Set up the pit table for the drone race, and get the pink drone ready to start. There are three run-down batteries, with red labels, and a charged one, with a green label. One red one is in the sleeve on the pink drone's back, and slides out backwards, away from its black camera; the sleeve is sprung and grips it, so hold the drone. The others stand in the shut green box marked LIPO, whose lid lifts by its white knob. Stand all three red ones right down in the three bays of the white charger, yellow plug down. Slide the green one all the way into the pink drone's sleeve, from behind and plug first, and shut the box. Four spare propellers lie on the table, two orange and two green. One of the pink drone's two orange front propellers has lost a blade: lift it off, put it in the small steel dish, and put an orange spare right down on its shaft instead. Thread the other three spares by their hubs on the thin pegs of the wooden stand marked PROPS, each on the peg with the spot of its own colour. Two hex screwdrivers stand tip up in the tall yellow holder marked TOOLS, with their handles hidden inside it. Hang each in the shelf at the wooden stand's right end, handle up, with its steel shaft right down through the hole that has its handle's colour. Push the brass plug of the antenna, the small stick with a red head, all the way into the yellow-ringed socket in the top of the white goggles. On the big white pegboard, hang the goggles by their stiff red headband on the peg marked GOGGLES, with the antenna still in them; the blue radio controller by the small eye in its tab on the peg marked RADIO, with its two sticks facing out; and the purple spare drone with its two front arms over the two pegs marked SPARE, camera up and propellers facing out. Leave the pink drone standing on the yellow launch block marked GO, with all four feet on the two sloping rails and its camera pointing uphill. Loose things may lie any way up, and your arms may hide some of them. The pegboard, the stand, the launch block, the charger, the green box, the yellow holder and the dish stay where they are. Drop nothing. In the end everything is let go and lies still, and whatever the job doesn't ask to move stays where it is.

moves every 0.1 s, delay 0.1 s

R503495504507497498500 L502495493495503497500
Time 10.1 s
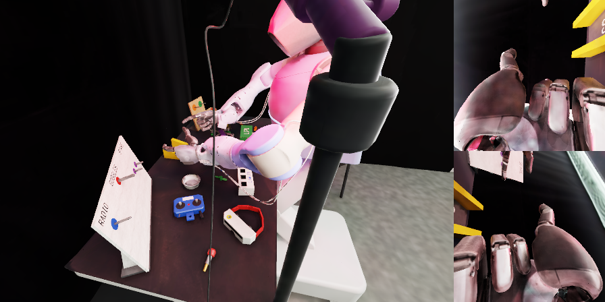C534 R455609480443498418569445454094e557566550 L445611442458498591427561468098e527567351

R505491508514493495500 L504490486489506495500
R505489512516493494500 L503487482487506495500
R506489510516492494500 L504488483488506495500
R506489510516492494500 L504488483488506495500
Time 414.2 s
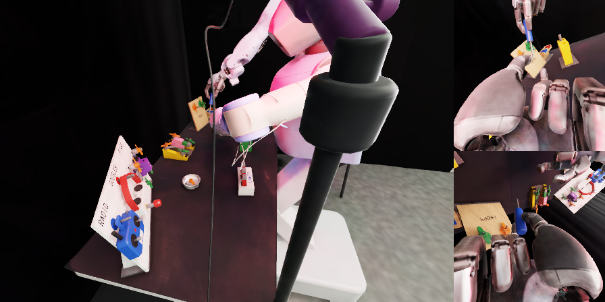C534 R478596532483590459562478425018e563494539 L486611496498485599519597515033e512557377

R498500510503503498500 L501501499497503506500
R498500512504503497500 L501501499496503508500
R497499514504503497500 L501501499496504510500
R498499510503502498500 L501501499497503507500
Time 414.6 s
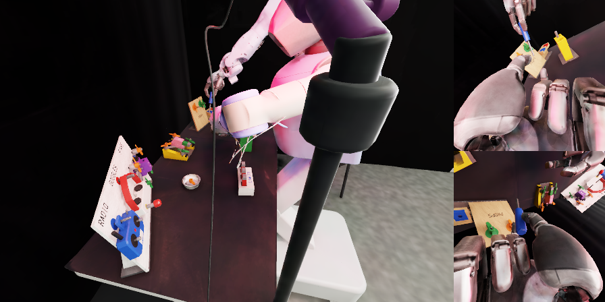C534 R477596538485592465558480421018e562494537 L486612495505491599507599509033e511554378

R498500510503502498500 L501500499497503507500
R498500513504503498500 L501501499496503509500
R498500514504503497500 L500501499496504510500
R498500509503502498500 L501501499498503507500
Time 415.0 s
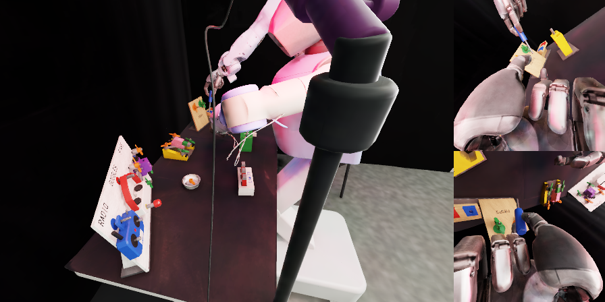C534 R476596542486594470555482418018e560493536 L486612495510496599496600504033e511552379

R498501509503503498500 L500500499498503507500
R497502513504503498500 L501501499497504509500
R497502514504503497500 L500501500496504510500
R498501510503502498500 L500501500497502507500
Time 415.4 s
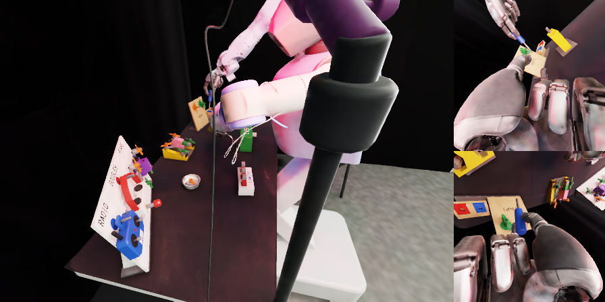C534 R475596547489596476551485415018e558494534 L487612495515503599483599500033e510550379

R498501509503502498500 L500500500498502508500e500500500
R498502512504503498500e491501492 L501502499497504510500
R498503513504503497500e490502491 L500502499497504510500
R498502510503502498500 L500500500498503507500
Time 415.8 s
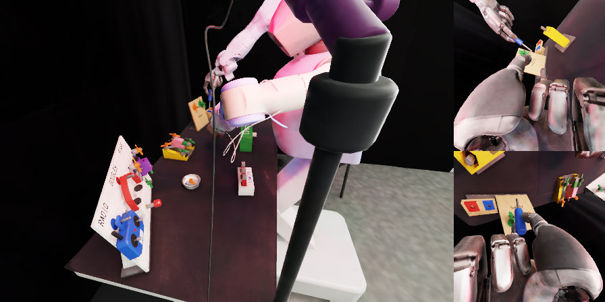C534 R474597552491598481548487413018e555495532 L487613494519508598471596498033e510548380

R498503509503502498500 L500501500498503507500
R497505511504503498500 L500502499498504509500
R498506512504503498500 L500501499497504510500
R498504509503502499500 L500501500498503507500
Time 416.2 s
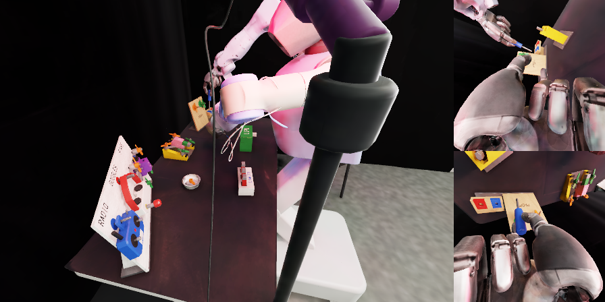C534 R473599557494599487544491411018e552497531 L487613494523515596458591496033e509546382

R498504509503502499500 L500501500498503507500
R498505510503502498500 L500501500498503508500
R498505510503502498500 L500501500498503508500
R498505509502502499500 L500501500498503508500
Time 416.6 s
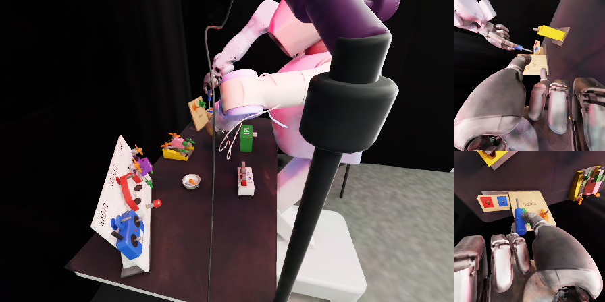C534 R473601560495599491541493409018e550498530 L487614494525519595449586496033e509545383

R499503506501502499500 L500500500499502505500
R499503505502502499500 L500501500499502504500
R499504505 L500501500499502505500
R498504505502501500500 L500500500499502505500
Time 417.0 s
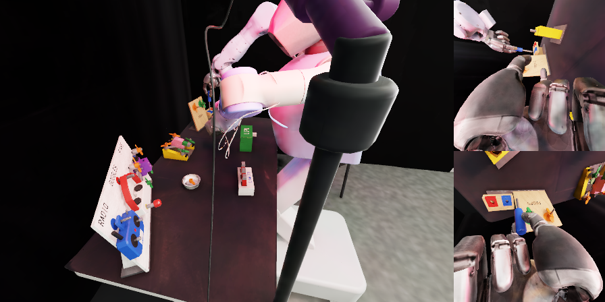C534 R472603563497600493539495408018e548500529 L487614494526523594442581496033e509543384

R498503505502501499500e493503494 L500501500499502505500
R499503505 L500501500499502505500
R499503504501501500500 L500500500499502504500
R499503504 L500500500499501503500
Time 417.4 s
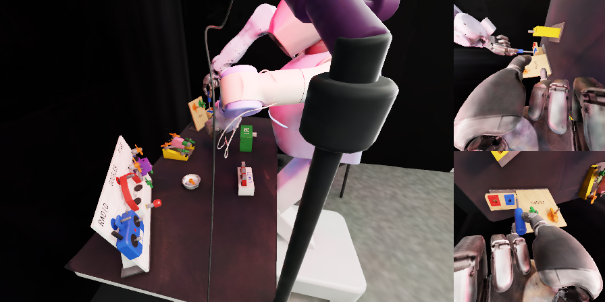C534 R472604565498600495538496408018e546502528 L487615494527527593437577496033e509543385

R499502504501501500500 L500500500499501503500
R499501502
R499501502501501499500 L500500500499501502500
R499502503e494502494 L500501500499501503500
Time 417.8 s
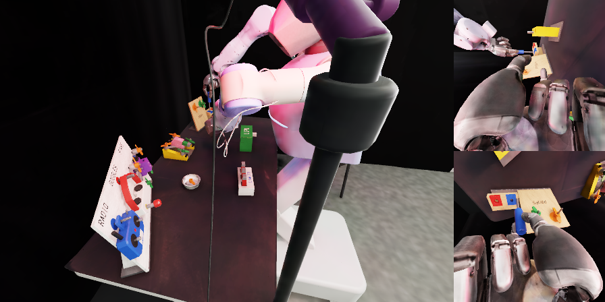C534 R472605566498600496537497407018e545502528 L487615494527528592435576496033e509542385

R499503503501501500500 L500501500499501503500
R499502503 L500500500499501503500
R499502503502501500500 L500500500500501503500
R499502503 L500500500500502503500
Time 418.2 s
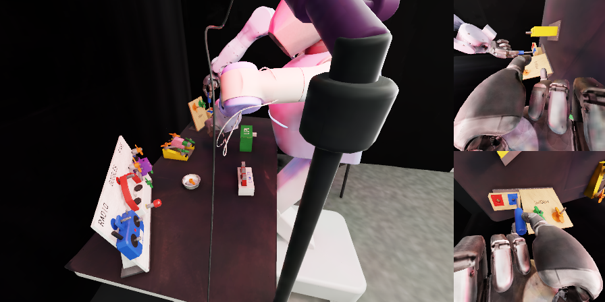C534 R472606567499600498536498407018e544503527 L487615494527530591431573497033e509541386

R499502503 L500501500499501503500
R499502504501501499500 L500500500499501503500
R499502504 L500500500499501503500
hold
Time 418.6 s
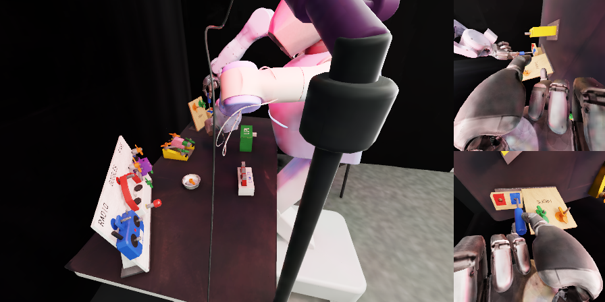C534 R471607568500600499535499406018e543505526 L487615494527533590428569497033e508541386

Re498500496
Re498500495
hold
hold
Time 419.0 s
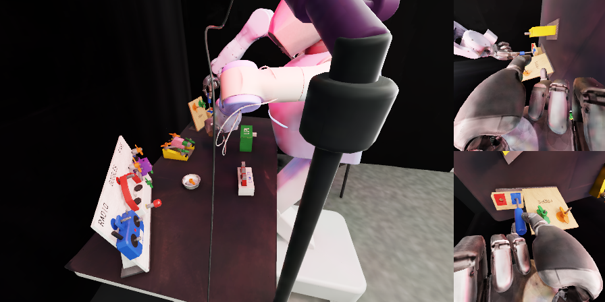C534 R471607568500600499535499406018e542505525 L487615494527533590428569497033e508541386

hold
R499499500502500500500
hold
R499501500
R500502501
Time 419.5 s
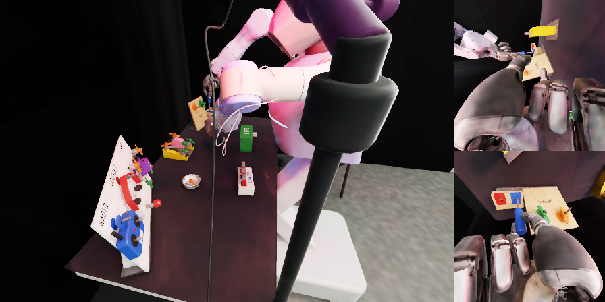C534 R471607568500600500535500406018e542505525 L487615494527533590428569497033e508541386

R499502501
R499503500
R499504499e495502494
R500504499e495502493
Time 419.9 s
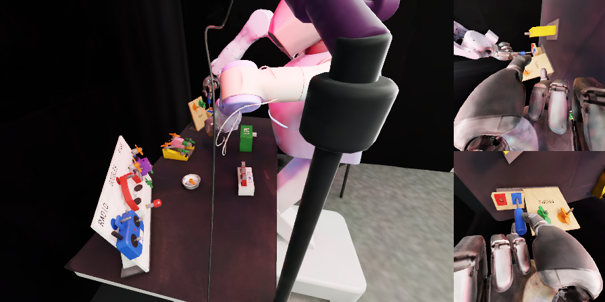C534 R471608569500600501535501406018e541506525 L487615494527533590428569497033e508541386

R500504499
R500504499
R500504500
R500504500
